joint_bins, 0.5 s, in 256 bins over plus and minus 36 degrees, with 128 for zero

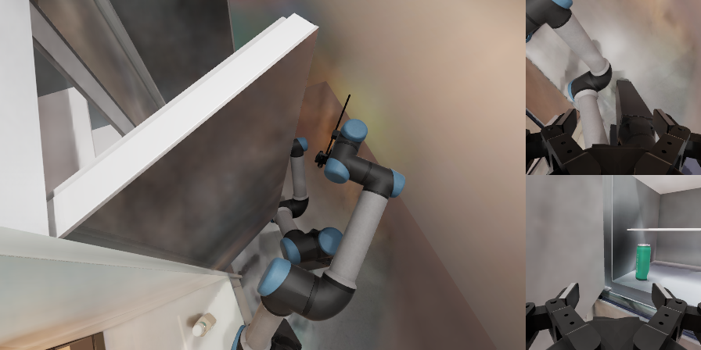R joints -233 52 -101 -132 47 0, 446 -339 468, 11 99 0, 99 -11 0, 83. L joints -271 -53 37 -74 -90 -8, 125 -487 605, 0 0 -100, -99 -12 0, 85. Camera 200 10 1546, 16 -35 -92, -91 -42 0

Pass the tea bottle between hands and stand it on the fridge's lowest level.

79 121 133 129 195 128 249 128 128 128 128 128 128 254
